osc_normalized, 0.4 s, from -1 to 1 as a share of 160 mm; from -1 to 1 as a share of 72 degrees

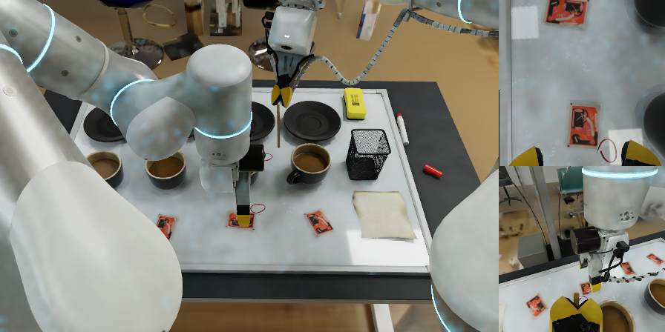R 704 -44 248, -72 24 -65, 35 94 -4, 4. L 586 33 61, 0 1 -100, 99 -12 0, 67. Camera 68 42 831, 64 -3 -77, -3 -100 1

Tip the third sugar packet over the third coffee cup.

[0.000, 0.000, 0.000, 0.000, 0.000, 0.000, 1.00, 0.000, 0.008, -0.010, 0.000, 0.003, -0.003, -0.01]
